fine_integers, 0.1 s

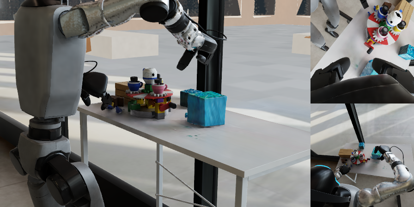R 321 -172 199, -5 63 -77, 86 42 29, 39, tips -27 54 126, -27 100 119, -53 38 50. L 239 164 28, 24 44 -86, 57 -79 -24, 39, tips 22 60 122, 26 105 126, 50 39 48. Camera -589 -1060 372, 65 72 -22, 74 -67 1
32076,-17177,19887,-12915,-23136,-7857,3898,-2659,5413,12599,-2680,10024,11869,-5344,3755,5017,23862,16448,2796,-26119,-7619,-5188,3867,2249,5991,12231,2589,10517,12580,4969,3914,4777

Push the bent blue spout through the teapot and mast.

32074,-17185,19875,-12896,-23145,-7863,4465,-2657,5428,12599,-2656,9951,11858,-5339,3755,4996,24081,14554,2308,-26778,-6738,-6393,3575,2251,5980,12232,2589,10517,12580,4969,3915,4774
